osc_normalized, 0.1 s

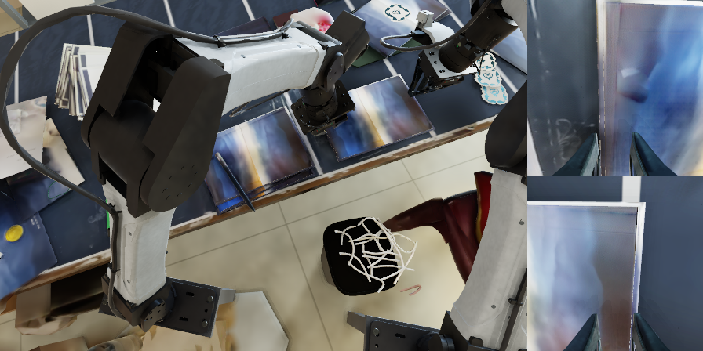R 487 -202 36, -3 30 -95, 49 -83 -27, 22. L 386 -26 23, 13 -21 -97, 49 -84 25, 21. Camera 58 1 562, 34 15 -93, 17 -98 -9

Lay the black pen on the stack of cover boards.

[-0.004, 0.007, 0.014, 0.006, 0.004, 0.001, 0.56, -0.030, 0.039, 0.015, 0.030, -0.012, 0.028, 0.34]
